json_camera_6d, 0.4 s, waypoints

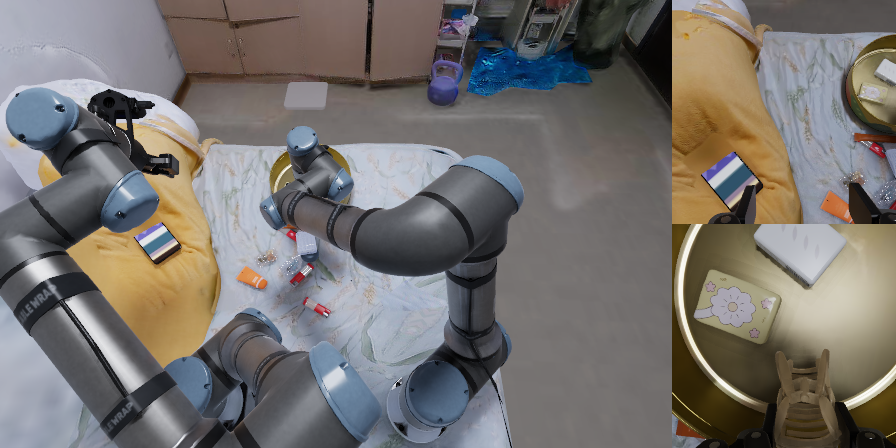R -76 -80 1169, 2 38 92, 100 -9 2, 42. L -369 -104 764, -3 8 100, 100 -2 3, 65. Camera 1048, 0 -55 -83
{"right": {"position": [-0.076, -0.080, 1.169], "rotation": [-0.087, -0.920, 0.381, 0.996, -0.087, 0.018], "gripper": 0.042}, "left": {"position": [-0.369, -0.104, 0.764], "rotation": [-0.022, -0.996, 0.083, 0.999, -0.020, 0.033], "gripper": 0.065}}

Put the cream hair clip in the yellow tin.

{"right": {"position": [-0.075, -0.065, 1.189], "rotation": [-0.087, -0.920, 0.382, 0.996, -0.087, 0.017], "gripper": 0.003}, "left": {"position": [-0.369, -0.104, 0.764], "rotation": [-0.022, -0.996, 0.083, 0.999, -0.019, 0.034], "gripper": 0.065}}
